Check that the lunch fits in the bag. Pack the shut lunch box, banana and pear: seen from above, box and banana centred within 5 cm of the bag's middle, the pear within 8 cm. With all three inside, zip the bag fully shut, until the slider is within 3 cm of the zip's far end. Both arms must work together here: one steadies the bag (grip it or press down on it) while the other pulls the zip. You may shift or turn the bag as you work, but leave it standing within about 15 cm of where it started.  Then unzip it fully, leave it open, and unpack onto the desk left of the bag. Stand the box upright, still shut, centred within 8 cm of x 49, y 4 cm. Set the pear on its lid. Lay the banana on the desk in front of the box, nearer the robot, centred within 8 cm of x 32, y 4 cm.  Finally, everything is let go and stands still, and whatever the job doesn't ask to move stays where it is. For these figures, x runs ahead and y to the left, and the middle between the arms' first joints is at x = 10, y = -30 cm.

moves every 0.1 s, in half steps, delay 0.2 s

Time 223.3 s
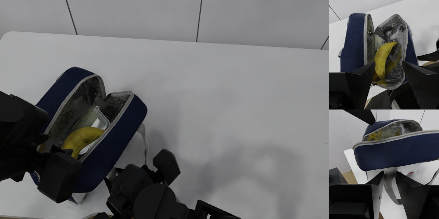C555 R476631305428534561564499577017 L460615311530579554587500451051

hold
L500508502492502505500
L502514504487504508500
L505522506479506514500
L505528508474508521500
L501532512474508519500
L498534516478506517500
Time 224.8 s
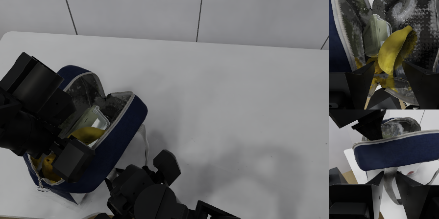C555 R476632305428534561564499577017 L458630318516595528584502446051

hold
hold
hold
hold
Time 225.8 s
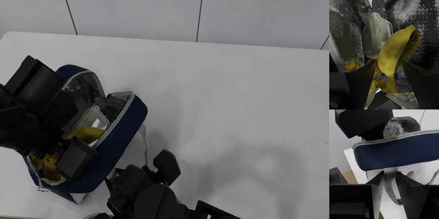C555 R476632305428534561564499577017 L458633319516595528584502445051

L503520510
L503518506
L502516502
L502514498
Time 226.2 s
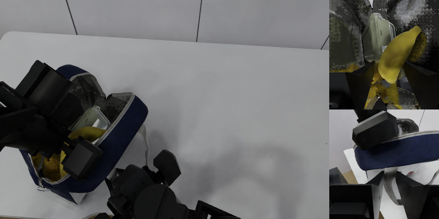C555 R476632305428534561564500577017 L459636322516594530584503446051

L500514496494502503490
L500510496496502502490
L502508496496500502481
L501510494496500502490
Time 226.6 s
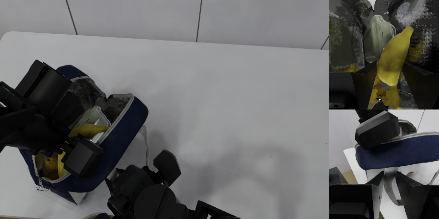C555 R476632305428534561564499577017 L459637323516594531584503446043

L499508494496502502481
R498496500 L501510494496502500481
R498496500 L499510494496500500490
L499510494496502502490
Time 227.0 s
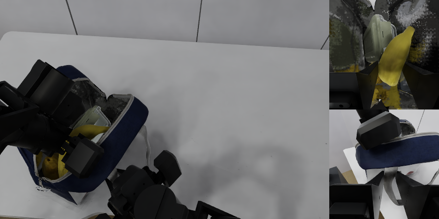C555 R476632305428535561564499576017 L459637323515594531584504446037

L501512494496502502490
R498496500 L501510494
R498496500 L499512494
R498496500 L499510494
R498496500 L501510494
R498496500 L499510494
R498496500 L501510494
R498496500 L501510494
R498496500 L499512494
R498496502 L499510494
R498496500 L501500494492500503490
R498496500 L504488496490500503490
R498496500 L508470501488500503490
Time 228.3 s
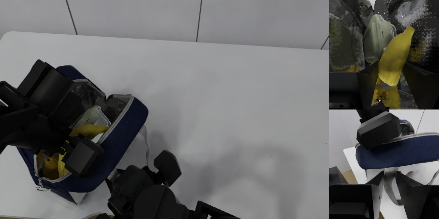C555 R476632305429535561564499576017 L459637323515594530584504446037

L511454507488500503490
R502504502 L518450516487500508490
L525452521487500509490
R500504500 L526458519489498509490
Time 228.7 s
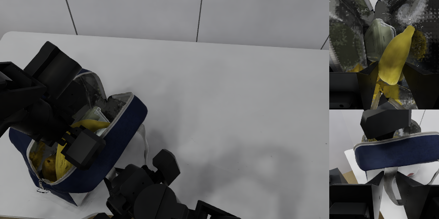C555 R476631305428533560564500577017 L460632324510597522584504446037

R500504498 L524462517490498505490
R500504498 L517476512492498505490
R500504500 L513484507
R500504500 L508494501
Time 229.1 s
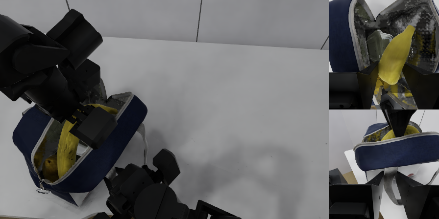C555 R476631305428533561564500577017 L464624328503599515584506446037

R500504500 L504498502
R502504500
R502504500
R500504500
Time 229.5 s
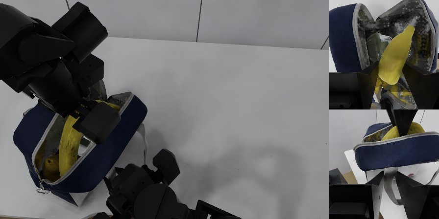C555 R476631305428533561564500577017 L465623328502599514584506446037

R500504500
R500504500
hold
L505498506498500502490
L509496513498500504490
R502504500 L517494524501498508490
R502504500 L520494532503498508490
R502506500 L519496530503498508490
R500504500 L515496525503498508490
